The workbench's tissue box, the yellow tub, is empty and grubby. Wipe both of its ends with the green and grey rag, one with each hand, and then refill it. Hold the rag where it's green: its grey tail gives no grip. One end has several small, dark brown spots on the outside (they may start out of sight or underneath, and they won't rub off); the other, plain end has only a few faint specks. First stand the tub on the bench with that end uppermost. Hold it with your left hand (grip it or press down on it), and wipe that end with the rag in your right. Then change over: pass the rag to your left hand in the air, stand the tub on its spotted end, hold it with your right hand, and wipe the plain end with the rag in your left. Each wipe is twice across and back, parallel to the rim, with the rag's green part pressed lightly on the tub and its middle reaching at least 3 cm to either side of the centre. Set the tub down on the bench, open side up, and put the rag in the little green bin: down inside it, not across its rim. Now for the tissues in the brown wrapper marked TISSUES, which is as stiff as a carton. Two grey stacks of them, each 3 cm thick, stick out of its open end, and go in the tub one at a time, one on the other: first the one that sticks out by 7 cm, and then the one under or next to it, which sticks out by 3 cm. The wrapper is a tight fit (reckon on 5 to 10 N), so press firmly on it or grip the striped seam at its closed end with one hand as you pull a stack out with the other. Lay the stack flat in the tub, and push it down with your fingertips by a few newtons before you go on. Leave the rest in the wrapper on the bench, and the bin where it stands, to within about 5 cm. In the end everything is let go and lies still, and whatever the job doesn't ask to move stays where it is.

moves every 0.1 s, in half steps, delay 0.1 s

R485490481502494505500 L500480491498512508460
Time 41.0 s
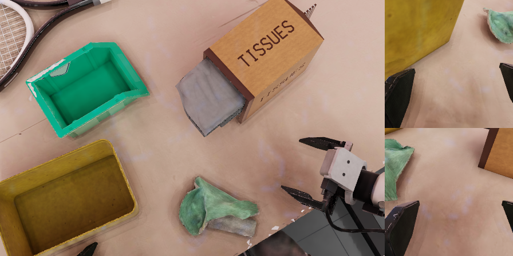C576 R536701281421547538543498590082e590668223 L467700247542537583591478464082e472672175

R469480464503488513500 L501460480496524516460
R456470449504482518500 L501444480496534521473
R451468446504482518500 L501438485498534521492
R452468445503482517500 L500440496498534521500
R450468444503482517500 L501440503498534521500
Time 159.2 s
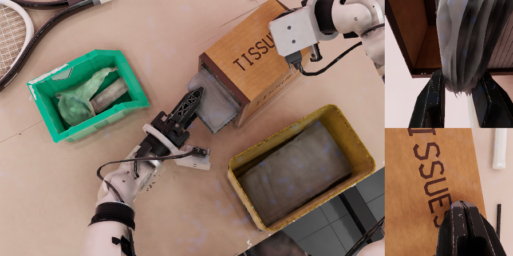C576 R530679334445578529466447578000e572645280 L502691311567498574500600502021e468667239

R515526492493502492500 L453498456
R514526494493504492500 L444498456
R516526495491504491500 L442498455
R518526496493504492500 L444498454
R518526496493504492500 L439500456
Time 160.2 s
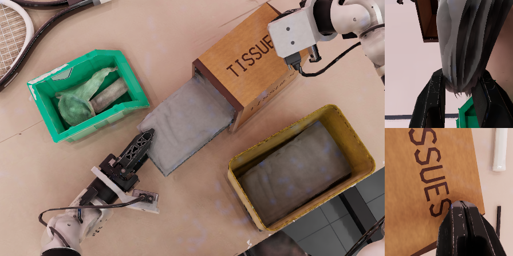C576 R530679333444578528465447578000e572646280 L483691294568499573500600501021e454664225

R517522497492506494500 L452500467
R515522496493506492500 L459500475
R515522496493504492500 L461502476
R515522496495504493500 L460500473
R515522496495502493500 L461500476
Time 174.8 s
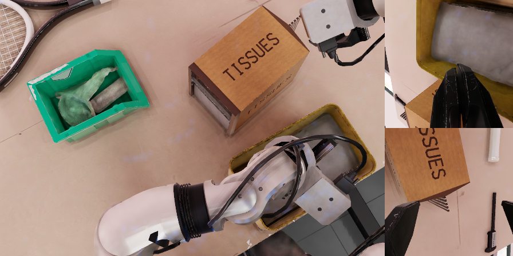C576 R539663330449581527465452580081e576634277 L542676280553581523438556445000e478646253

R498506499 L503494499
L503494499
L502494501
L500496500
hold
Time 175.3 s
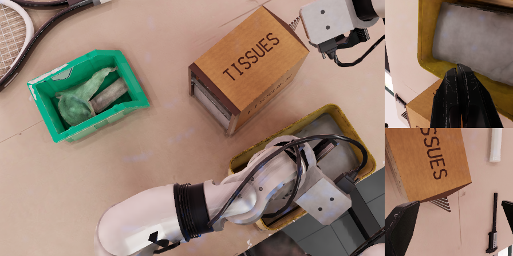C576 R539664330449582526465453581081e576633277 L542675280554581523439556445000e478645253

hold
hold
L470476494505494494540
L440452486511486487540
L421456479513482484540
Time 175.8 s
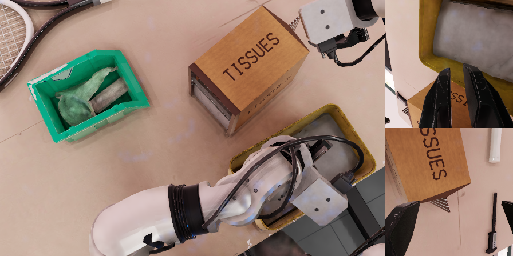C576 R539664330449582526465452581081e576633277 L540674280554581524439557445011e477645253

L431476468512486481540
L435490474511486483538
L436492475513486482522
L434490480517484484507
L440490481517486484500
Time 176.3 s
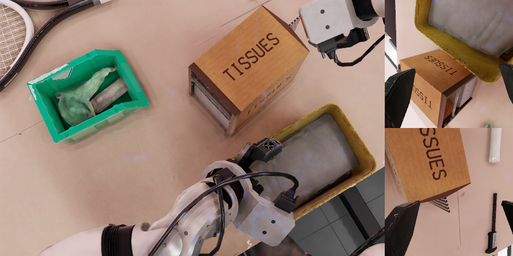C576 R539664330449582526465452581081e576633277 L521669275559571540457569441081e458649241

L467490486513494488500
L472492488510496489500
L473494491509496491500
L470498489506494492500
L479496489505496494500
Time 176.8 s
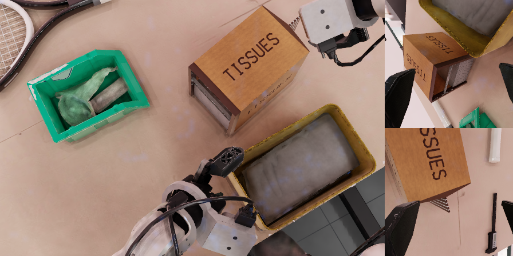C576 R539664330449582526465452581081e576633277 L510667273560562550468576444081e449652227

L482498491504496493500
L487500491503498495500e495514470
L487502494503498495500e495514473
L487500494
L482500496504496497500
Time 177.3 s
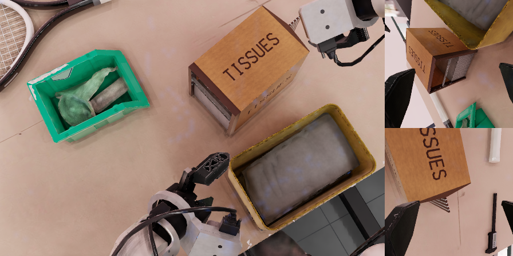C576 R538664330449582526465452581081e576633277 L507667271561558553473579445081e447653221

L487500496
L494504495
L500504496
L502506496
L502506496
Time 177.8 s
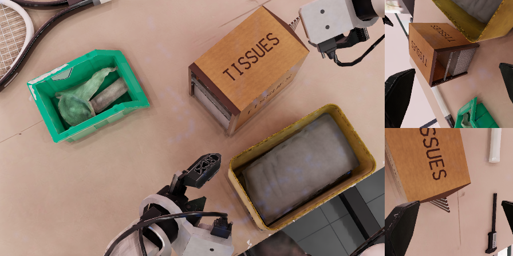C576 R538664330449582526465452581081e576633277 L504666271561556556475581447081e446653217

L502508496
L502508496
L501506498
L501504498
hold
hold
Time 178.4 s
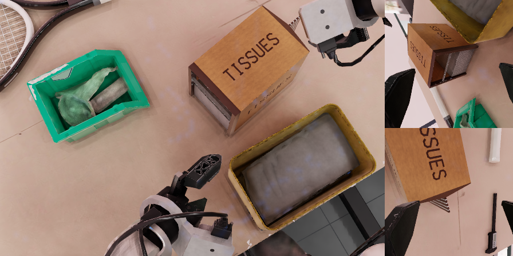C576 R538664330449582526465452581081e576633277 L504666271561556556475580446081e446653217

hold
hold
hold
hold
hold
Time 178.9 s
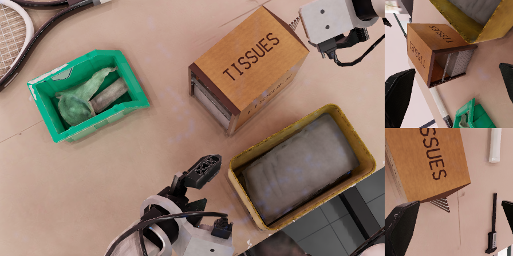C576 R538664330449582526465452581081e576633277 L504667271561556556475580446081e446653217

hold
hold
hold
hold
hold
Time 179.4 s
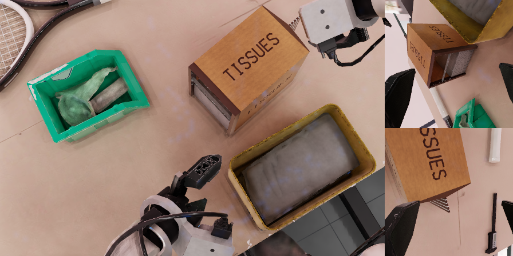C576 R538664330449582526465452581081e576633277 L504667271561556556475580446081e446653217

done
